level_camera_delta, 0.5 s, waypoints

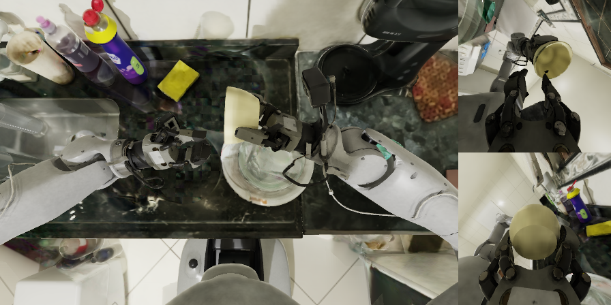R 6 408 135, -94 -23 25, 5 64 76, 89. L -62 452 96, 98 -14 14, -20 -76 62, 26. Camera 857, -3 99 17, 100 3 0

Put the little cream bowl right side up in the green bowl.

R498496502500500504459 L503498504499500492503
